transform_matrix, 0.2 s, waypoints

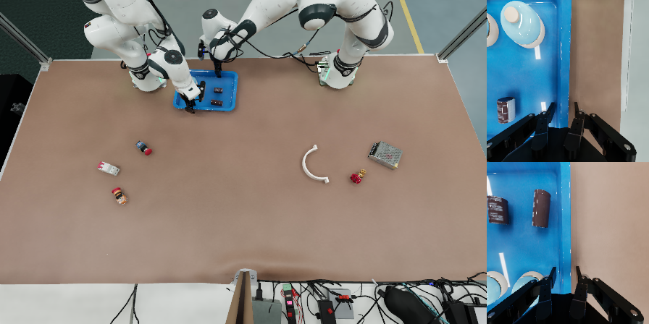R 177 -266 24, 0 0 -100, 100 -5 0, 43. L -59 -132 21, 0 0 -100, -100 3 0, 43. Camera 869 19 1051, -35 -1 -94, 0 100 -2
right matrix: 0.046 0.999 0.001 0.177 0.999 -0.046 0.002 -0.266 0.002 0.001 -1.000 0.024; gripper: 0.043
left matrix: -0.035 -0.999 -0.004 -0.059 -0.999 0.035 -0.001 -0.132 0.001 0.004 -1.000 0.021; gripper: 0.043

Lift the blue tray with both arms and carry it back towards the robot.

right matrix: 0.030 1.000 -0.001 0.175 1.000 -0.030 0.002 -0.266 0.002 -0.001 -1.000 0.078; gripper: 0.044
left matrix: -0.040 -0.999 0.000 -0.057 -0.999 0.040 -0.006 -0.132 0.006 0.000 -1.000 0.078; gripper: 0.046
